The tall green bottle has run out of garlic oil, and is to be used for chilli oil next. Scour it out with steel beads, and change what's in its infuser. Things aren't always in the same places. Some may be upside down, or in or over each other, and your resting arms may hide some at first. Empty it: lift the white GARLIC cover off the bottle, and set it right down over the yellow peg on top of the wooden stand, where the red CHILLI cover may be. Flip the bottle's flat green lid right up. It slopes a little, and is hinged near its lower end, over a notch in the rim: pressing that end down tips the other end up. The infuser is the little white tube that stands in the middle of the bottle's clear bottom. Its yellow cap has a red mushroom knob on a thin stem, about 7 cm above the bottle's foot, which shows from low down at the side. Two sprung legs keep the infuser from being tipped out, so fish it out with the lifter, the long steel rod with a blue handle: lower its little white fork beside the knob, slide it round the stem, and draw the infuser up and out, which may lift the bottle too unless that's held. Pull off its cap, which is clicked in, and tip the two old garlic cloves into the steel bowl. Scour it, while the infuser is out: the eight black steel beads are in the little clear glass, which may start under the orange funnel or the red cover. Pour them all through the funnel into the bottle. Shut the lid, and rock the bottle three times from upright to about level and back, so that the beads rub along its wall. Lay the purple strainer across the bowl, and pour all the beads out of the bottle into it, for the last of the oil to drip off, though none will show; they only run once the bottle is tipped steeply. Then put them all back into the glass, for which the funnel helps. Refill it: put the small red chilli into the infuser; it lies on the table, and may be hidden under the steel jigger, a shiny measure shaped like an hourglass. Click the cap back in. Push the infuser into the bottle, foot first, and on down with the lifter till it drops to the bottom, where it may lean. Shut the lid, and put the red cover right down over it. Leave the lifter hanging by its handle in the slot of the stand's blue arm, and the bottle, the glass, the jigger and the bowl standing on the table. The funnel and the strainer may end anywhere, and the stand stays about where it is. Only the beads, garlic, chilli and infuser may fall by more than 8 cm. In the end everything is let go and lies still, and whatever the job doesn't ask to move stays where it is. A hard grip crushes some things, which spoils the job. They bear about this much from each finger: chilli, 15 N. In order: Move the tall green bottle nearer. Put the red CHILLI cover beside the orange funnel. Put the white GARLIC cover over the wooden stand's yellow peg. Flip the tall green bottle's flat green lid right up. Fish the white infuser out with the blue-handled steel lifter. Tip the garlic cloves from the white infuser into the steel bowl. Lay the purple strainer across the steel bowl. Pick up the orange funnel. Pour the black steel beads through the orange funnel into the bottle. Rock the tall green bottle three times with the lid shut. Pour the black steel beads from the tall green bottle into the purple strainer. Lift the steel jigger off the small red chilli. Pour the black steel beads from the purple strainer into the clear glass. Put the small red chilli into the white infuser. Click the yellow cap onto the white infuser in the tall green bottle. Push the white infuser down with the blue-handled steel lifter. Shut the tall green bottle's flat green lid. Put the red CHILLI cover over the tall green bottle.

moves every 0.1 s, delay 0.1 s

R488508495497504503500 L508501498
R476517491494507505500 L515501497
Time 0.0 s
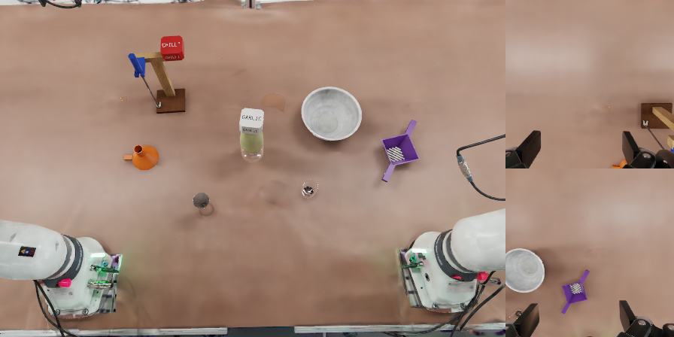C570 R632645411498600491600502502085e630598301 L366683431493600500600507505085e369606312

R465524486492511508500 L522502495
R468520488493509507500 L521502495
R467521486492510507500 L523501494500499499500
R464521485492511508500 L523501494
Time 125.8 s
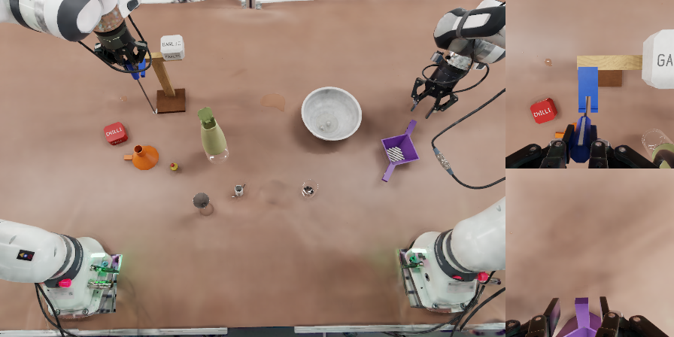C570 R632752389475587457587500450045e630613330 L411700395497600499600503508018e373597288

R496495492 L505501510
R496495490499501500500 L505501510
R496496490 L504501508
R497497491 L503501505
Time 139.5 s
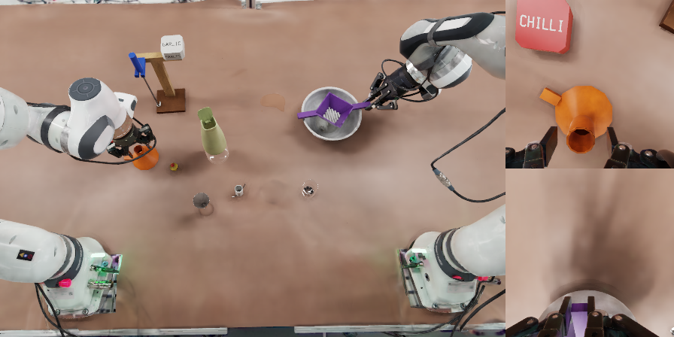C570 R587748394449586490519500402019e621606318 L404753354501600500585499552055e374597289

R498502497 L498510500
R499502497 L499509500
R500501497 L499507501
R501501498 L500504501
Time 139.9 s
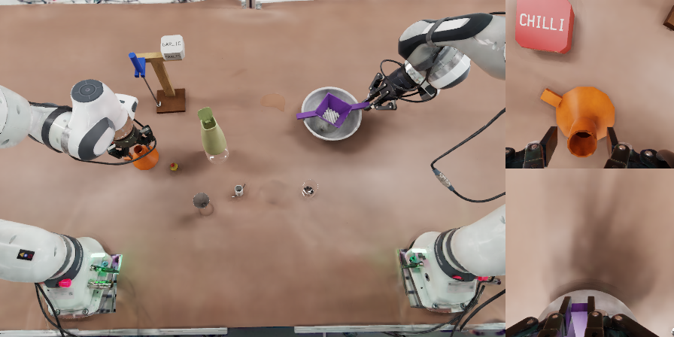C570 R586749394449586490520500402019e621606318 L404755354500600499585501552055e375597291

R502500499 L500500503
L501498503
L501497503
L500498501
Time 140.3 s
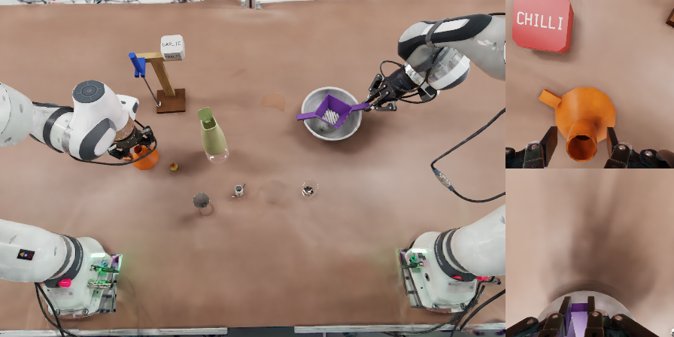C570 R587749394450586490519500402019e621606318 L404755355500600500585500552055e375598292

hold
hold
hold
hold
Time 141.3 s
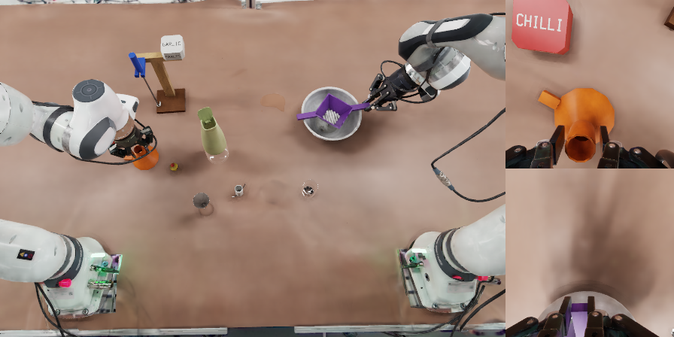C570 R587749394449586490519500402019e621606318 L404755355500600499585501552029e375598292

L500499499500501500471
L500499499500501500471
L500499499500501500471
hold
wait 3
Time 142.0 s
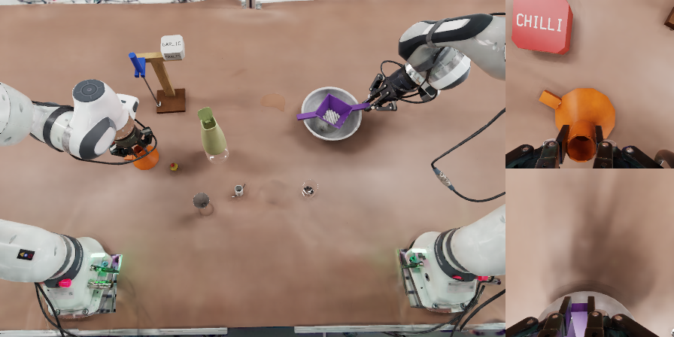C570 R587749394449586490519500402019e621606318 L404755355500600499585501552029e375597292

L500475500
L500450500
L504429508501498499490
L508415516503497498490
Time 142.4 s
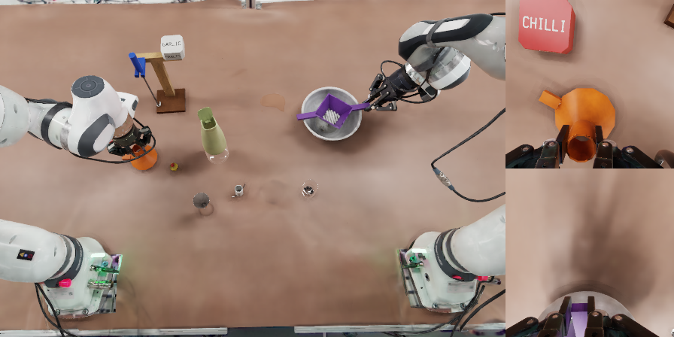C570 R587749394449586490519500402019e621606318 L403748355498600497586503551029e373596285

L517421531503495498490
L525432543502493498490
L532452545501492497490
L536470544499491497490
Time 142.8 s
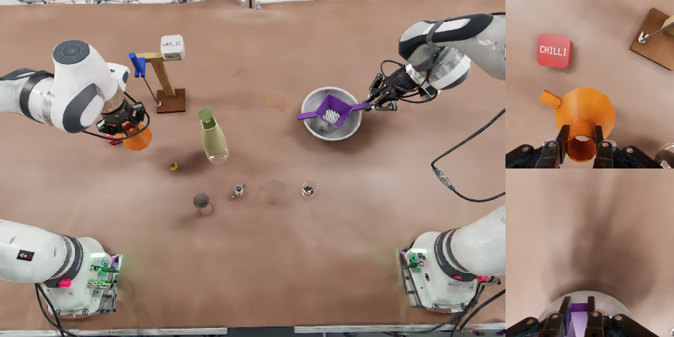C570 R587749394449586490519500402019e621606318 L407724364498600502584501554029e371594271

L538481540498491498490
L532493531497492499490
L536495530497492499490
L539495531498492500490
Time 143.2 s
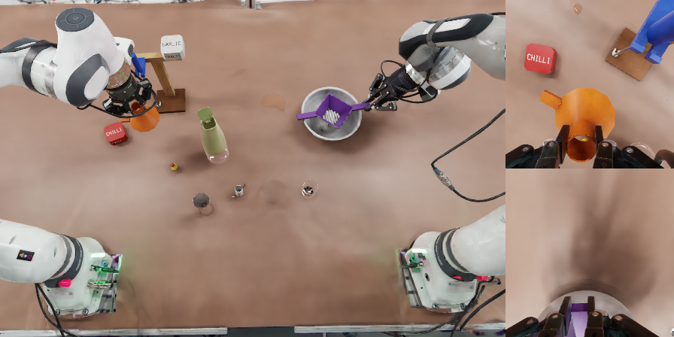C570 R587749394449586490519500402019e621606318 L415717373500600501581499558029e372595275

L543492533498492500490
L537494529498493500490
L540496528498493500490
L543498527499493500490
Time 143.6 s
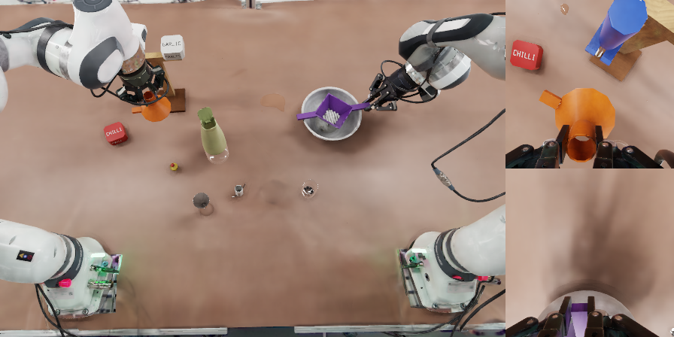C570 R587749394449586490519500402019e621606318 L424713379500600501578500563029e374596282

L548498528499493500490
L542500524499494500490
L544501522498493500490
L546503521498493500490
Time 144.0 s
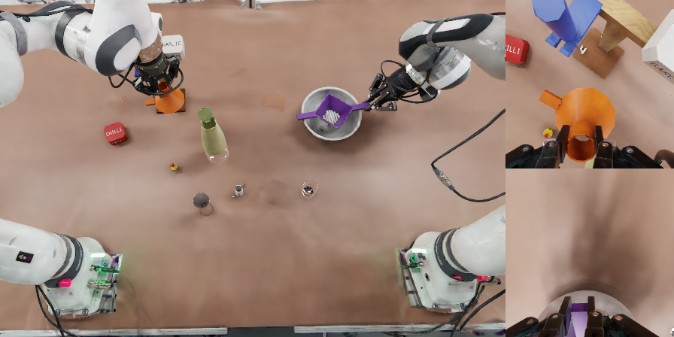C570 R587749394449586490519500402019e621606318 L435710384500600501575500566029e377597289

L551503522498492500490
L545504519499493500490
L548507518499493499490
L549509516499493499490
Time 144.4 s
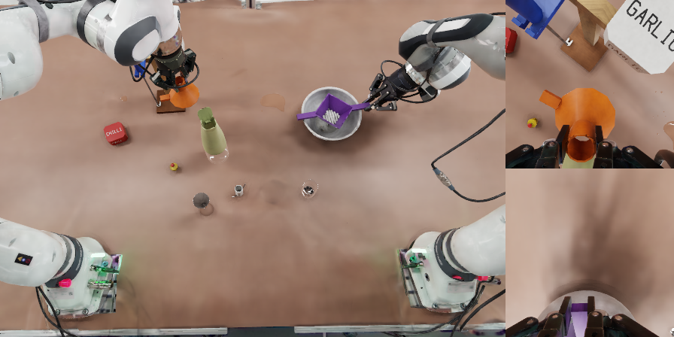C570 R587749394449586490519500402019e621606318 L446709387499600501572500569029e380600296

L553509515499493499490
L546509513498494500490
L548511511498493499490
L550513510498493499490
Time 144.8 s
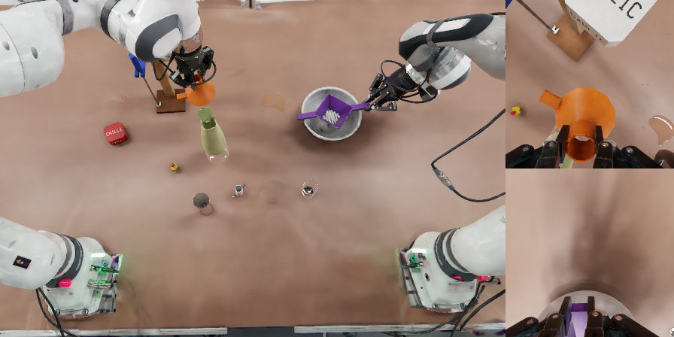C570 R587749394449586490519500402019e621606318 L458709389499600501569500572029e385603302

L554515510499492499490
L546514509499493499490
L547517506499493499490
L548519503498493499490
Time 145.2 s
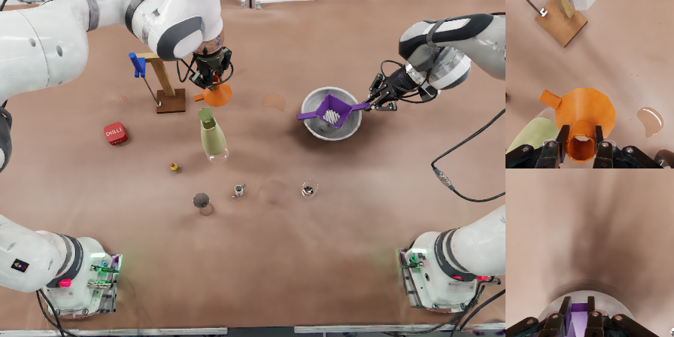C570 R587749394449586490519500402019e621606318 L470711389499600501566500575029e390607307

L551521501498492499490
L544519502499493499490
L544522500499493499490
L544524498499492499490
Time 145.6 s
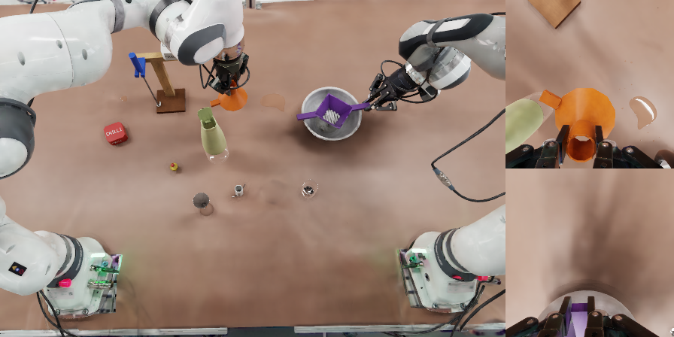C570 R587749394449586490519500402019e621606318 L482715387499600501563500578029e396611311

L546527495499492499490
L540524497499493499490
L539527495499493499490
L539529493499492499490
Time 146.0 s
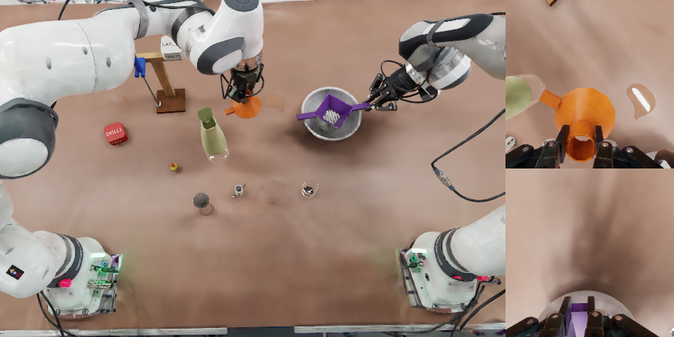C570 R587749394449586490519500402019e621606318 L492720383499600500559500581029e401615313

L540532490499491499490
L535529493500493499490
L534532491500493499490
L533534489500493498490
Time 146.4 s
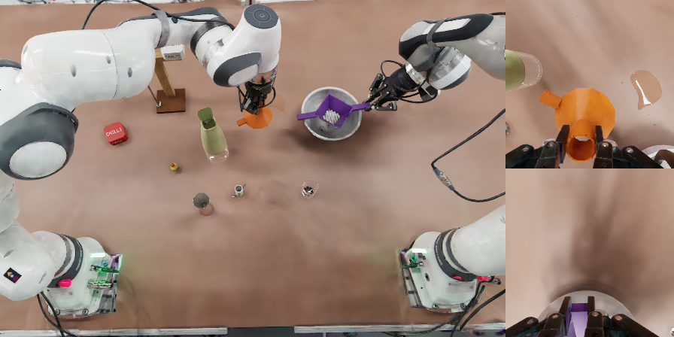C570 R587749394449586490519500402019e621606318 L500726377498600499556502583029e407619314

L534537486501492498490
L529533490501493498490
L526538491501493498490
L524541493500493497490
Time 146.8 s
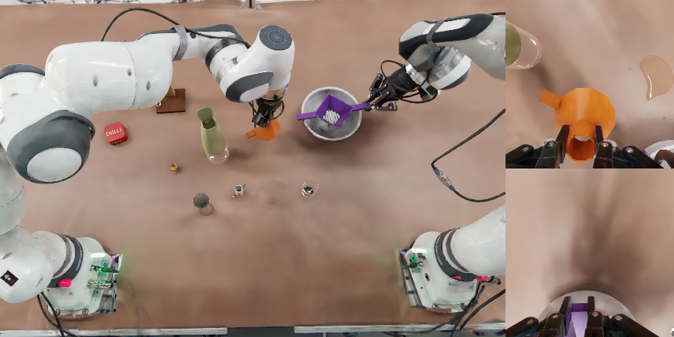C570 R587749394449586490519500402019e621606318 L507734370497600500552502585029e411623314

L522544495500493497490
L519538498500494497490
L515536502500495498490
L512532505501496498490
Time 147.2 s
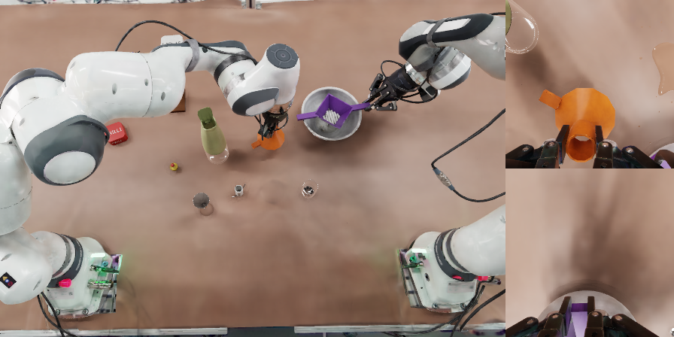C570 R587749394449586490519500402019e621606318 L510743367497600499550502587029e415627315

L511529508501496497490
L511527508501496497490
L510525507500496497490
L510522506500496498490
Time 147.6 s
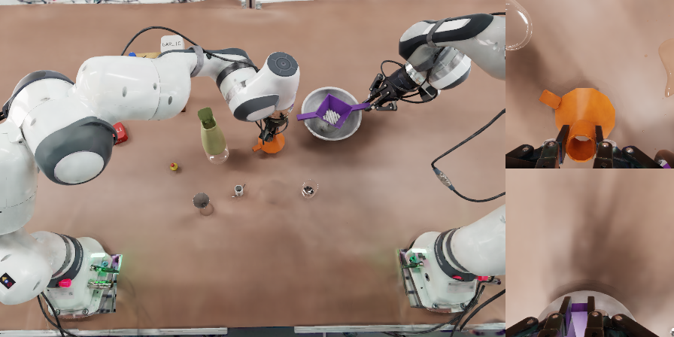C570 R587749394449586490519500402019e621606318 L510749367498600499550502587029e416629316

L510520506500497498490
L510520506501497497490
L511520507501497497490
L510520506501496497490
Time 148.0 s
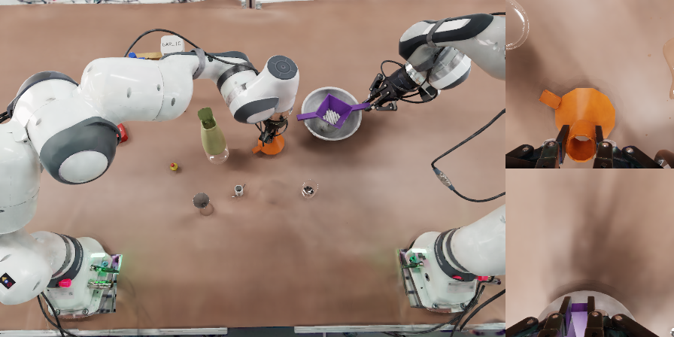C570 R587749394449586490519500402019e621606318 L510751367498600500550502587029e417631317

L509518506500496498490
L509515506500496498490
L509513506500496498490
L510511506500496497490
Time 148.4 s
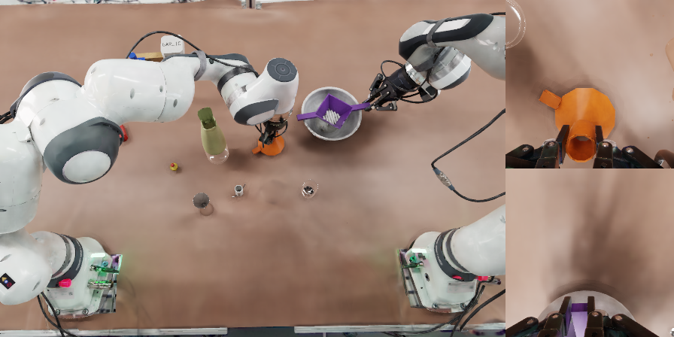C570 R587749394449586490519500402019e621606318 L510753367497600499550502587029e417632317

L509511506500496497490
L508511505500497498490
L506509504
L504505502
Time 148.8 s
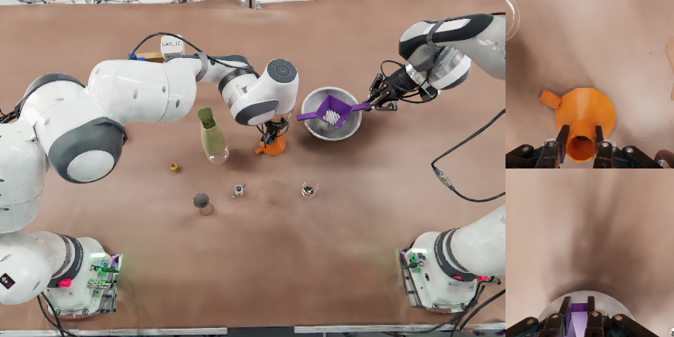C570 R587749394449586490519500402019e621606318 L512756368499600500547501588029e418633318

L502500501
hold
L499500498
L499500498
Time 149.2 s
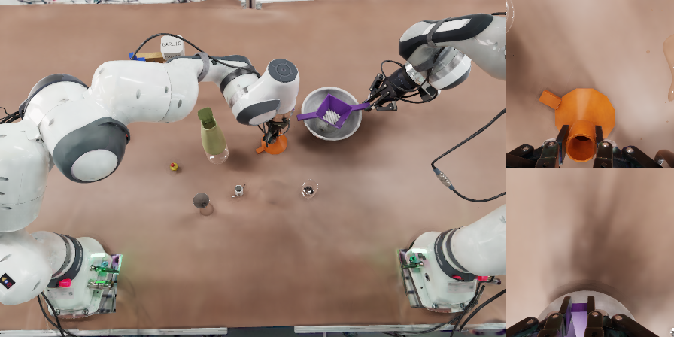C570 R587749394449586490519500402019e621606318 L513756369500600500547500588029e419634318

L499500498
L499500498
L499500498
L499500498
L499500498
L499500498
R499500500500500501523 L498500498500500500525
R499500500500500501523 L498500499500500500525
R500500500500500500523 L498500499500500500525
R500500500500500500515 L498500499500500500519
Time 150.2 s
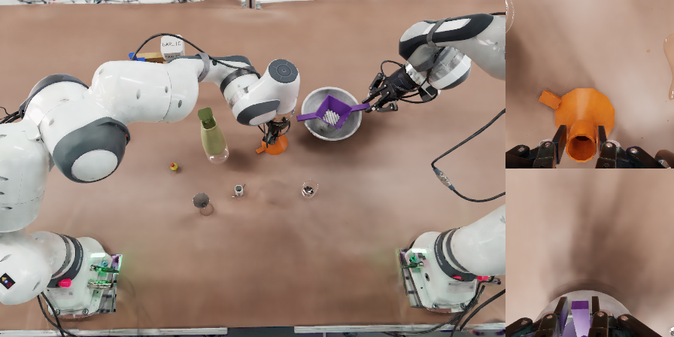C570 R587749393449585490519500402040e621606318 L513756369499600500547501588047e419634318

L499499500500500500507
hold
L499498501
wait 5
R508488502 L499474499
R516475504 L499450499
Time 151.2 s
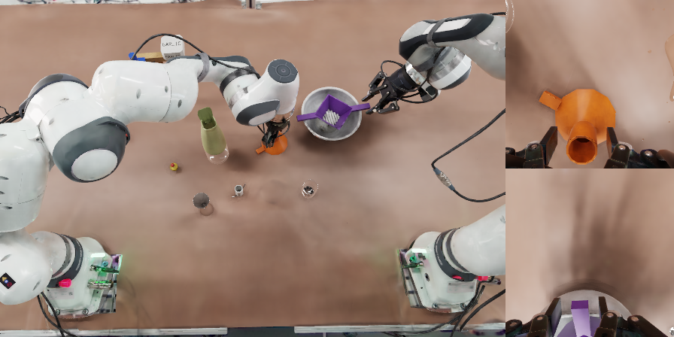C570 R587748393449586490520500402042e622605317 L513756369500600500547500588054e418633318

R519462504 L496429499501503500500
R518454504500500500500 L491417497501507501500
R512452502501499499500 L484427494503514501500
R507453500 L478443492504521501500
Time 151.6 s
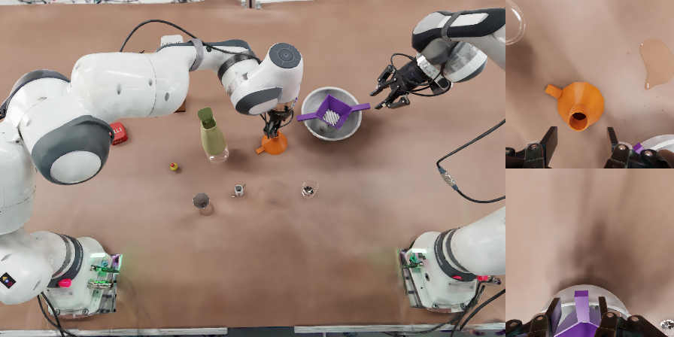C570 R593738394449586489522501402042e624602312 L514734370501600504551496586054e414625314

R488468495501496497500 L474460490504526501500
R473483490502495496500 L472470491505528502500
R473495491501496496500 L478481494504521501500
R465502489502495495500 L480480496505521500500
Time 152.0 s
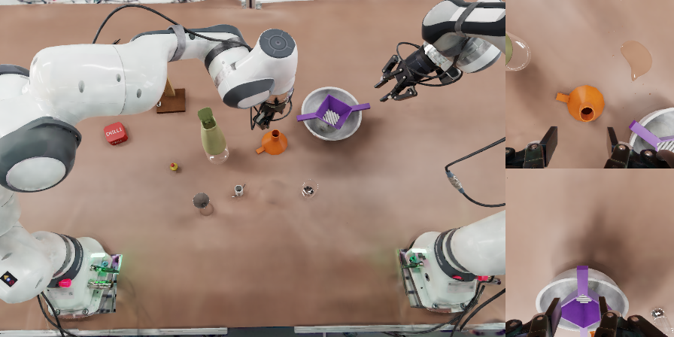C570 R588729392451586488527502404042e625599305 L508723368502600509569492572054e407616309

R463504490503494494500 L481477496505523500500
R471503494503496495500 L485482497504518500500
R467501493503495494500 L483477497505520500496
R465500492504495494500 L482474497506522500500
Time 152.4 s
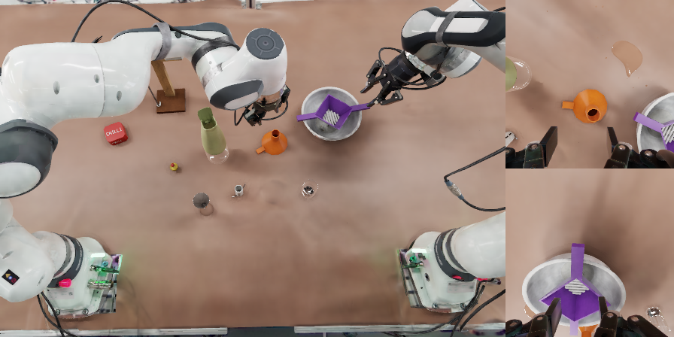C570 R579730389455588486534502406042e623599304 L504718368504599513581489558054e402611305

R472500495504497495500 L486479497505518500500
R467500493504496495505 L483476497505520500500
R464501492504494495505 L482474497506522500500
R472500495504496496505 L486479498505518500500
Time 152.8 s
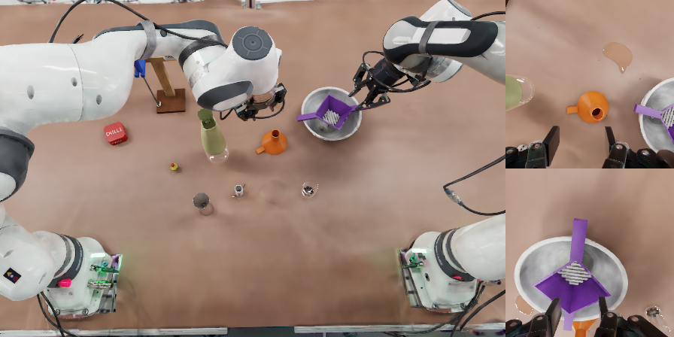C570 R569730386460590486540503409047e621599303 L501711367507598517591486540050e397606301

R467500494504495495500 L484476498505520499500
R463501493504494495500 L483473497506522499500
R470501496504496496500 L486478497504518499500
R464501496504495496500 L484475495504519499500
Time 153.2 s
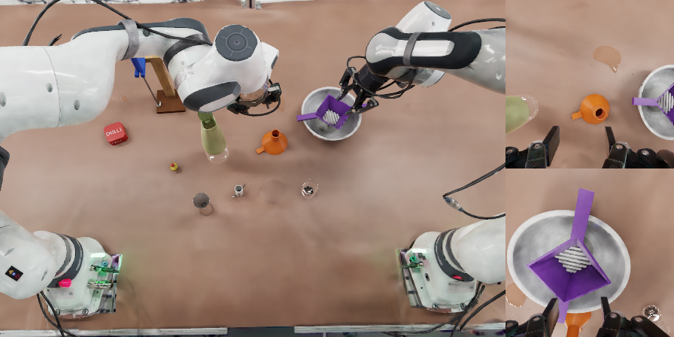C570 R560731382464592486547504412047e618599302 L497705368511597522597485521050e392603296

R461502496505494495500 L484473493504521499500
R468502499504496496500 L488478493502517498500
R461502498504495495500 L486475493503519498500
R457503498504493495500 L485472493503521498500
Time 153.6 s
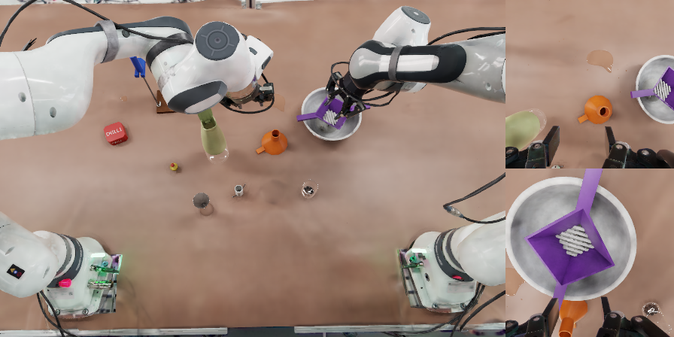C570 R552730378469594487553505416047e616599301 L493699367515596525599484503050e387599290

R464504502503495496500 L488477494502517498500
R458506501504494496505 L486474494503519498495
R455509501504493495505 L486471494504521498495
R463509503504495496505 L489476494503517498495
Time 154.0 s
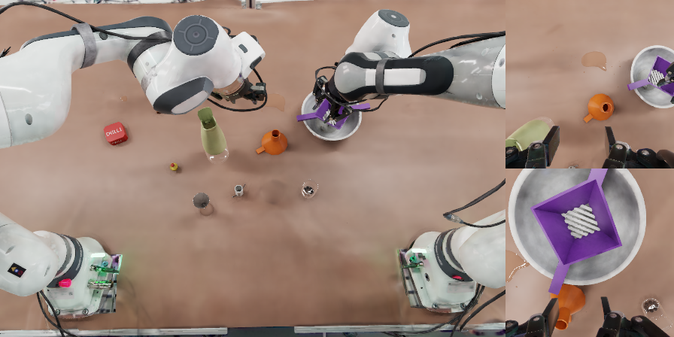C570 R543730375475596488561505421052e614599301 L489693366520595525597485483046e383597284

R456509501504493496500 L487473495504519498500
R453509500504492495500 L486470495505521497500
R461508503504494496500 L489476496503517497500
R458509501504493496500 L486473497504519497500
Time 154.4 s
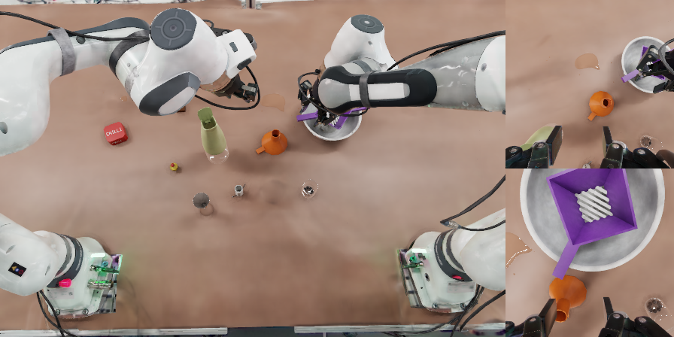C570 R534731372481598490568505427052e610601302 L486686365524593526592486464045e379596278

R457509500504491495500 L485470496505522497500
R456510500505489494500 L485465495505526497500
R454510498505488493500 L484462493506527496500
R457511497505487493500 L484461491506527496500
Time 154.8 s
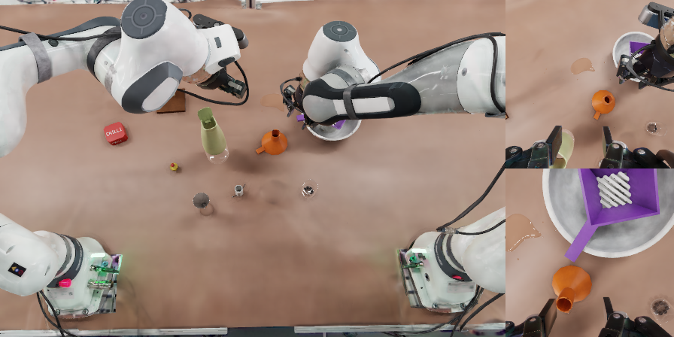C570 R525732370488599493576505435052e605603304 L481679366530592526582489444045e374595271

R460511498504487492500 L483461489506528497500
R467514500504488493500 L483462487505528497500
R473517502504489493500 L483462487505529497500
R479522504503491495500 L485463487504528497500
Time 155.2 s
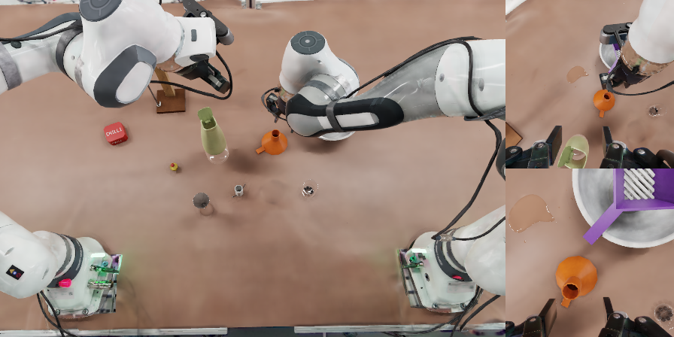C570 R518734368496600498585502448052e600606306 L475669365537589525564494423045e368595266

R483524504502494496500 L487466487504527497500
R486522505502496497500 L492472488502522497500
R487520505 L495475488501519497500
R487517506 L498478489500517496500
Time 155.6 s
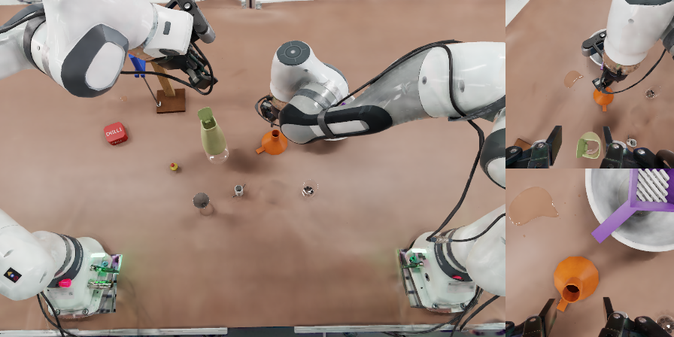C570 R517739368501600499588499453052e597608308 L470662364541589521546500411045e363595262

R486515506 L500479490500515496500
R486514506 L501479491500514496500
R486513505 L502479491499513496500
R486513505 L503479491499512496500
